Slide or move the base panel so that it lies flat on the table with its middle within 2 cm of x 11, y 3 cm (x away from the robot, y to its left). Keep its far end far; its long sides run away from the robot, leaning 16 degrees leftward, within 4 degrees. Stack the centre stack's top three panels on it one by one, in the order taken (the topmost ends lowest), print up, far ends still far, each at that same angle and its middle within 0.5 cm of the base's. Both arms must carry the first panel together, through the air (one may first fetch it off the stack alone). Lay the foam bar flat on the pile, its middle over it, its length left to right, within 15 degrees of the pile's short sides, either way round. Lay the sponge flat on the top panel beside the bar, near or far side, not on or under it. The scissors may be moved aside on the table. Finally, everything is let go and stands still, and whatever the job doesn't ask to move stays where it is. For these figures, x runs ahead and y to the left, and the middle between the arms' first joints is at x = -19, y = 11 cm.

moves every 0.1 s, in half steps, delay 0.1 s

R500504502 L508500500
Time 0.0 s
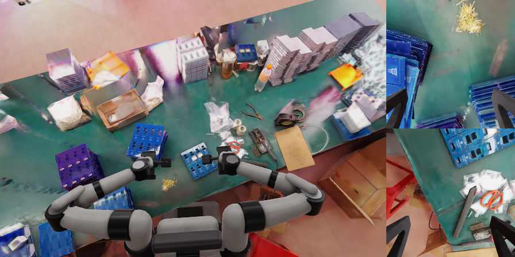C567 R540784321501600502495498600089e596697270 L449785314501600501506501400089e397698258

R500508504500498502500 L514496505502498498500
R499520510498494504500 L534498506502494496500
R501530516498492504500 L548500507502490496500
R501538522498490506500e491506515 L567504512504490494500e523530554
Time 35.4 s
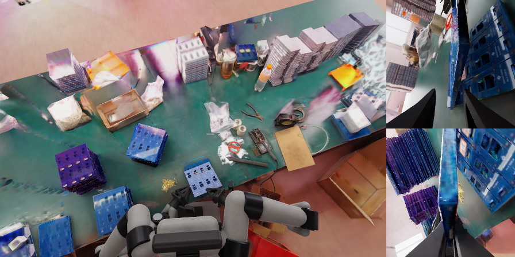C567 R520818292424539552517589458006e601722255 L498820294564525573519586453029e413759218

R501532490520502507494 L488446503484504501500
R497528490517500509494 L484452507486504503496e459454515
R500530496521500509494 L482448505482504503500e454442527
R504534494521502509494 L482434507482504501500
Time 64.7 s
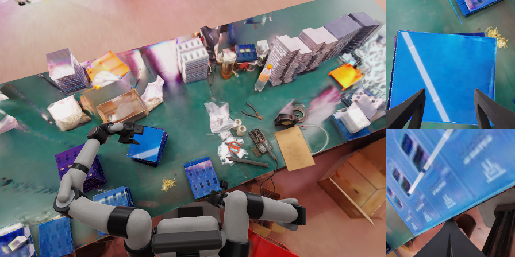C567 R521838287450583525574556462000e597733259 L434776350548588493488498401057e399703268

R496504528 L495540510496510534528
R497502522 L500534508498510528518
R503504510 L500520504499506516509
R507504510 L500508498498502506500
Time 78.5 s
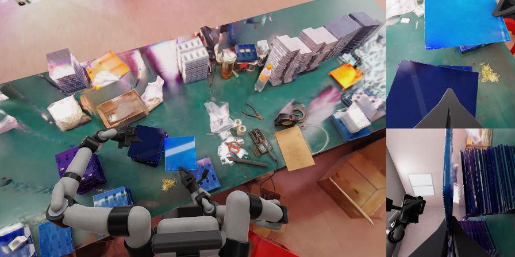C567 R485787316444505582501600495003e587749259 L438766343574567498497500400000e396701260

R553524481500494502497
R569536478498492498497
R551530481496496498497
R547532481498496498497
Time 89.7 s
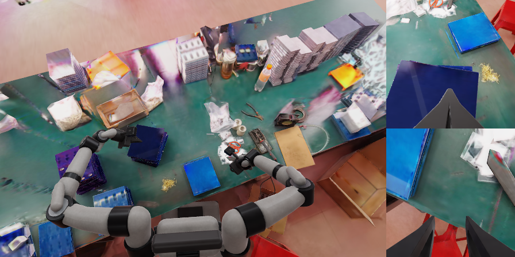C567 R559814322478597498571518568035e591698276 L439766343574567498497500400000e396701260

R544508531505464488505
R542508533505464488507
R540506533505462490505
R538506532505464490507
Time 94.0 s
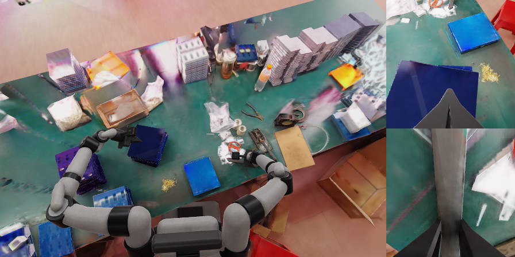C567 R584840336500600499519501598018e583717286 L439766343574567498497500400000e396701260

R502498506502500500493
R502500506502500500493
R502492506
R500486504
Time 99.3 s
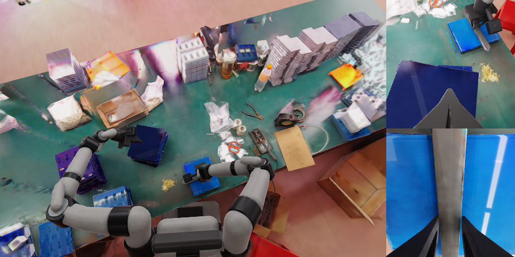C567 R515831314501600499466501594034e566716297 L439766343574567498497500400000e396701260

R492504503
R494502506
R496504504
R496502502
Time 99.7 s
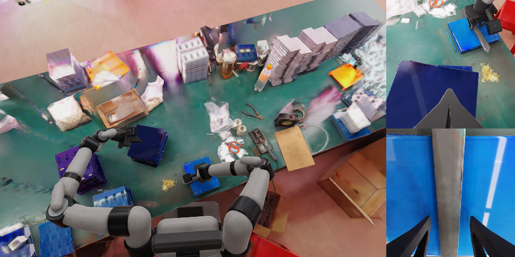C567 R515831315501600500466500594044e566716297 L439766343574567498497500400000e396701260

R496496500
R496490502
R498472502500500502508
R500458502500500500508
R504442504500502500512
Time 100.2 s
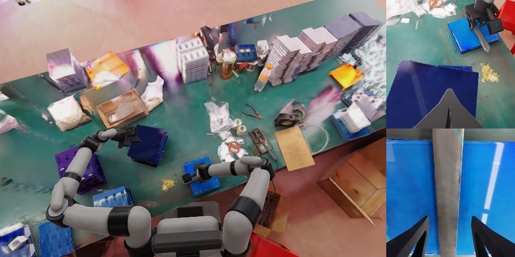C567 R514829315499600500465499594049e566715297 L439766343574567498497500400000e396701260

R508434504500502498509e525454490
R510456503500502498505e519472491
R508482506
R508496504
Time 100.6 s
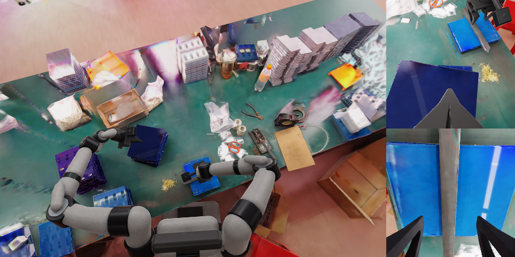C567 R513820314499600500465500594058e569708296 L439766343574567498497500400000e396701260

R506496502
R506496502
R506496504
R504498502
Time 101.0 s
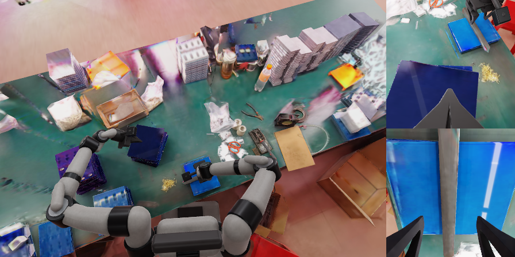C567 R514820314499600500465500594058e569708296 L439766343574567498497500400000e396701260

hold
R508496504
R514492507
R531486514502498498500
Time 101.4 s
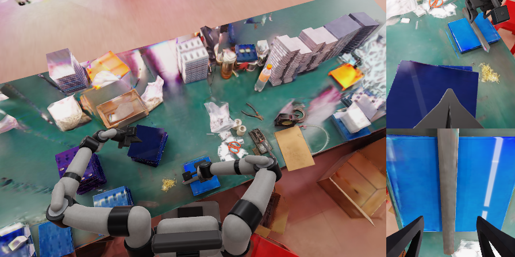C567 R516819315500600500466500594058e570707296 L439766343574567498497500400000e396701260

R541482517502496496500
R557486520
R563490524500496496500
R561494522
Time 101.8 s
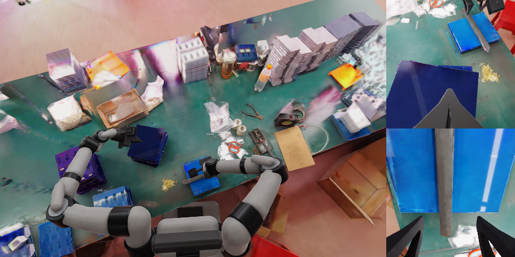C567 R524816319502600501464499593058e573702293 L439766343574567498497500400000e396701260

R562496528502498494506
R565500526502498496506
R572502527502498496500
R576504529502498494500
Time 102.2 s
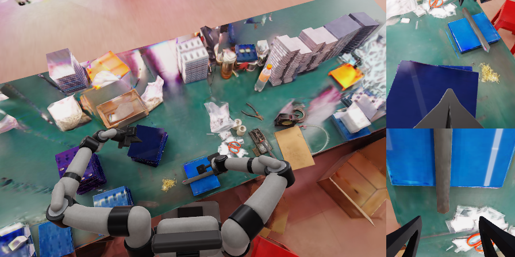C567 R536815325504600503463499593063e576697290 L439766343574567498497500400000e396701260

R572506529502498494500
R568506526500496494500
R569508524500496494506
R570508526502498496506e517506487
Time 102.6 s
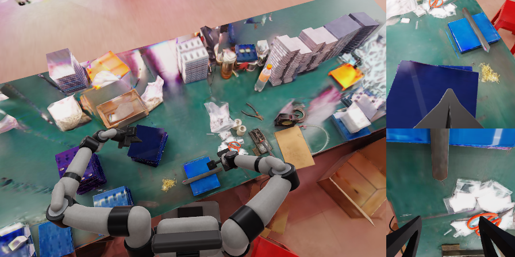C567 R550816331508600505461499592065e579696287 L439766343574567498497500400000e396701260

R571510524500498496500e517510489
R571516522500498496500
R567518522500498496500
R563516522500498496500
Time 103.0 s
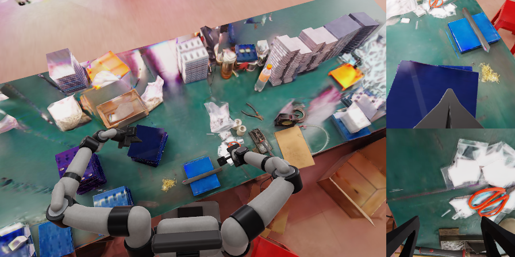C567 R565817338512599507459499591069e581697286 L439766343574567498497500400000e396701260

R563516524500496496505
R563518524500496496505
R563520522
R557520522500496498500
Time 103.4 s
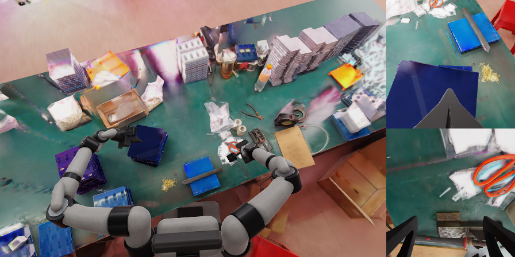C567 R579818344515599508458499591073e582699286 L439766343574567498497500400000e396701260

R551520519
R537520516500496498500
R519516511
R511516509
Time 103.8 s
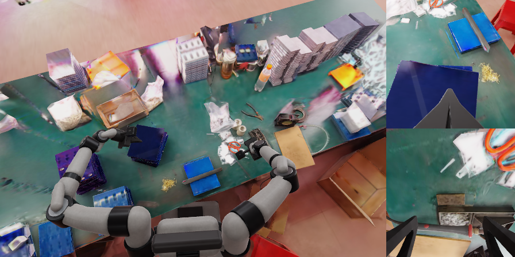C567 R591820349518598509458500591073e581703287 L439766343574567498497500400000e396701260

R511514511
R514514507500498500500
R508514502
R500512502
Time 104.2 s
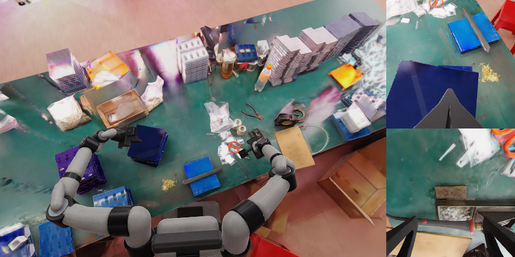C567 R595821351519598509457500590073e581705288 L439766343574567498497500400000e396701260

R500510504500496502500
R496510502
R496512500
R498512502
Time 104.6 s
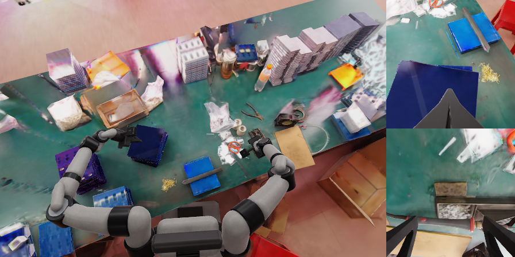C567 R597822352519598509457500590073e580706289 L439766343574567498497500400000e396701260

R502510502500498500500
R498508502
R492510500
R492510500
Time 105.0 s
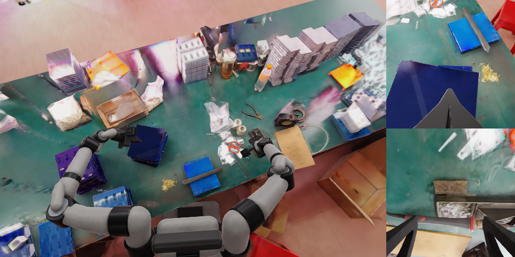C567 R598822352520598509456500590073e580707289 L439766343574567498497500400000e396701260

R494508498
R492508500
R492508500
R492506498
R496504498
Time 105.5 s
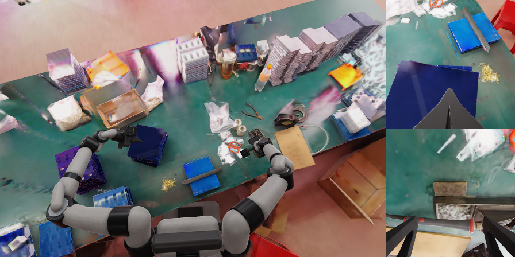C567 R597823352519598509456500590073e580708289 L439766343574567498497500400000e396701260

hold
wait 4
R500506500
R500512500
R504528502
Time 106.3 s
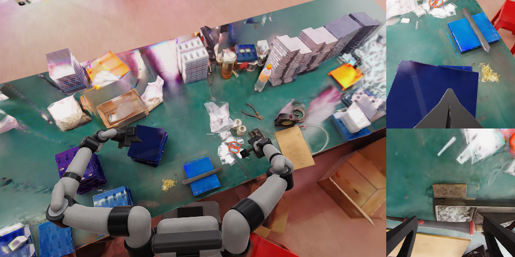C567 R597824352519598509456500590073e579709289 L439766343574567498497500400000e396701260

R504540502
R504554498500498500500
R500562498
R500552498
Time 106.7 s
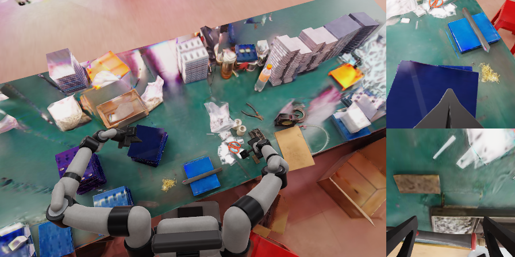C567 R598832353519598510455499589073e577716291 L439766343574567498497500400000e396701260

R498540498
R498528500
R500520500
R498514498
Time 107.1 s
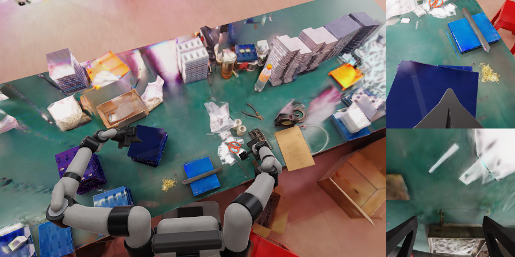C567 R599839353519598510455500589073e572724293 L439766343574567498497500400000e396701260

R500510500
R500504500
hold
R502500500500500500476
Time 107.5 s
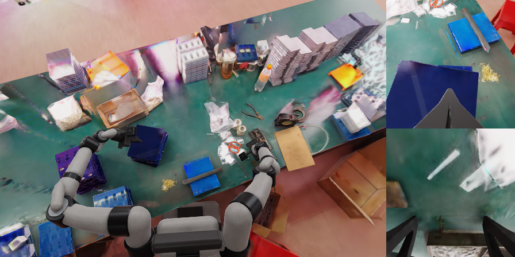C567 R598841353519598510455500589073e571726294 L439766343574567498497500400000e396701260

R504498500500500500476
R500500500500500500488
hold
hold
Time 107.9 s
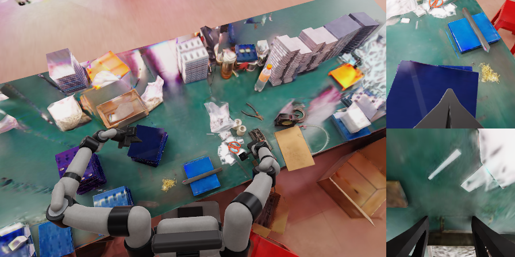C567 R598841353519598510454500589048e571726294 L439766343574567498497500400000e396701260

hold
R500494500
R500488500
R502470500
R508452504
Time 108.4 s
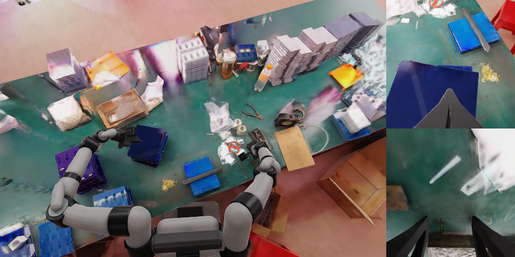C567 R597840352517598509454500589048e572724293 L439766343574567498497500400000e396701260

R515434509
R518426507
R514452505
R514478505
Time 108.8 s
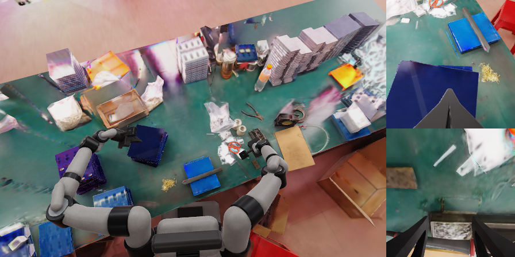C567 R597830353517598510454499589048e577715291 L439766343574567498497500400000e396701260

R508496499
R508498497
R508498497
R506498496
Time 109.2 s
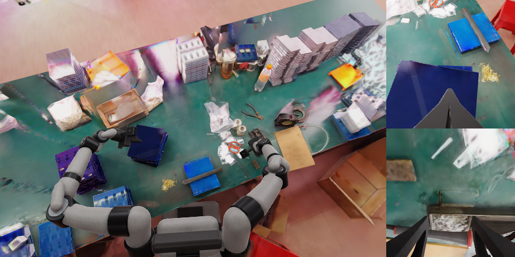C567 R597829354518598510454499589048e577714291 L439766343574567498497500400000e396701260

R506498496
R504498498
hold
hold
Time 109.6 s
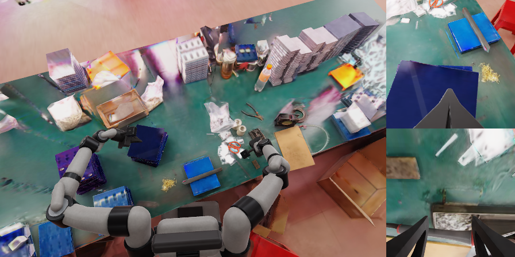C567 R599829353519598510454500589048e578713291 L439766343574567498497500400000e396701260

hold
R498500496
R497500490
R498500472500500500508
R498500460500500500508
R499506448502500502513
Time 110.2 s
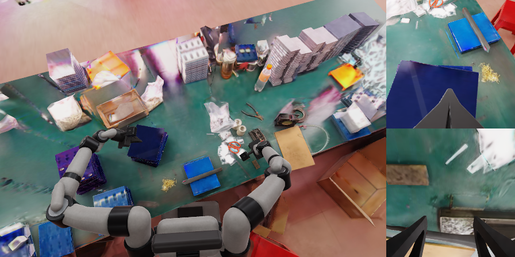C567 R598829348519598509454501589053e580712289 L439766343574567498497500400000e396701260

R498510440504502502509
R499508458502502500505
R500518470500500500508
R498530474504500500508
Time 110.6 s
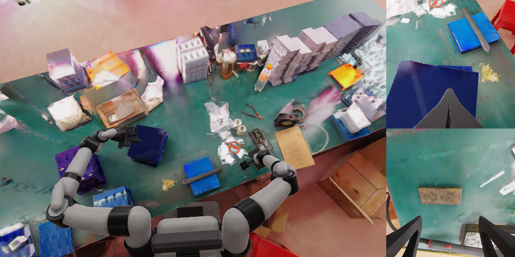C567 R597832337519598509455501589065e583709285 L439766343574567498497500400000e396701260

R496540472502500502508
R494548470496500502505
R495534490
R494522506
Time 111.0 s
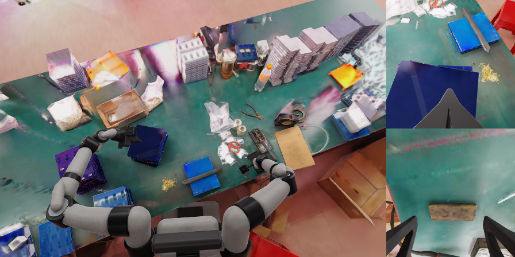C567 R598838332519598508456501590074e583713285 L439766343574567498497500400000e396701260

R491514511
R496514506
R496510504
R494506504
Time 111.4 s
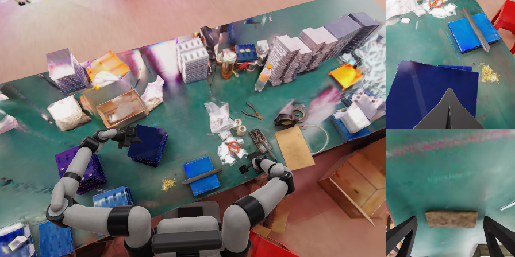C567 R598840333519598508456501590074e583715286 L439766343574567498497500400000e396701260

R494504506502498502474
R494504506502498502474
R494504506502498502487
R494504504502498502495
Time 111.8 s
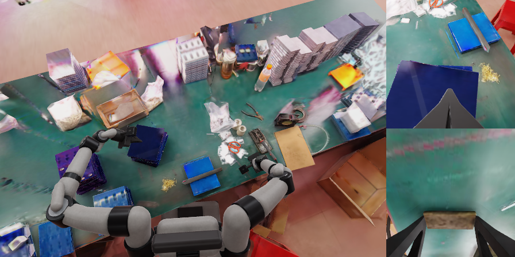C567 R598840333519598509456501590054e583715286 L439766343574567498497500400000e396701260

R494504502
R494504502
R494496500500498502506
R494490500
R498472502
